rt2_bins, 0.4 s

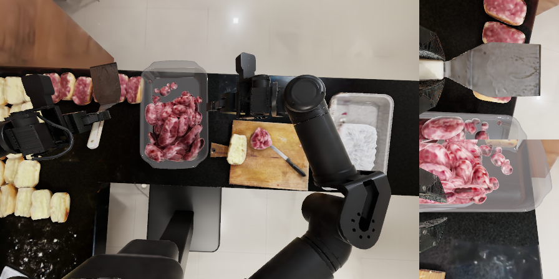R 484 -188 144, 8 43 -90, 5 -90 -43, 23. L 442 201 173, 36 -3 -93, 18 -98 10, 28. Camera 336 -182 803, 5 1 -100, 4 -100 0

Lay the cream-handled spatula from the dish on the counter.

0 128 128 128 128 128 128 191 69 200 110 137 138 127 255
